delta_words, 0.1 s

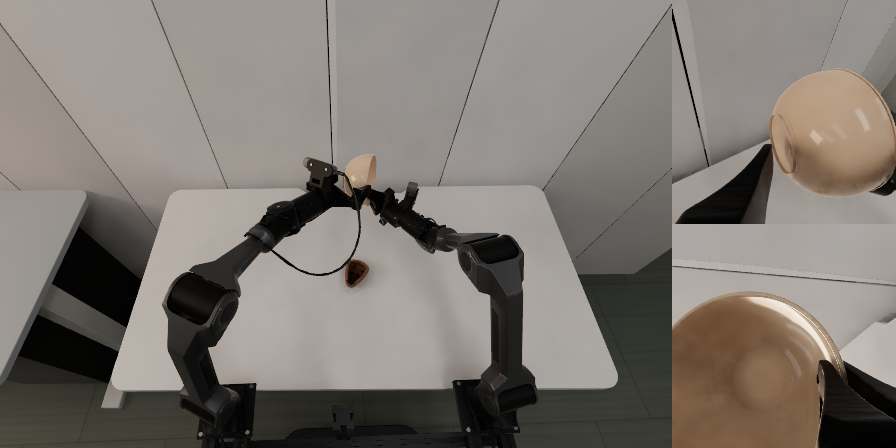R 74 783 614, -71 -4 71, 0 100 5, 5. L 23 691 572, 65 33 68, 76 -27 -59, 99. Camera 996, -2 84 55, 100 2 0

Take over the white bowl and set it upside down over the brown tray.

R right 0 tipaway 0 close 5 L right 6 down 8 tipnear 1 cw 1 open 1
